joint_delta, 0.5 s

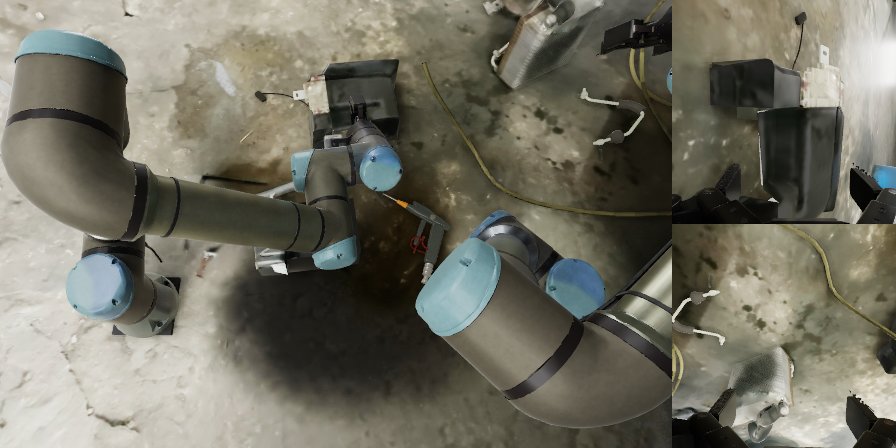R joints 45 -127 110 -95 -70 -40, 375 -501 432, 50 1 -87, -1 100 0, 88. L joints 8 -70 109 -130 -39 0, 420 -41 151, 78 12 -62, 61 10 79, 87. Camera -169 -2 976, 37 0 -93, 1 -100 0

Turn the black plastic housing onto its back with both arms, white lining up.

L524531498452500530500
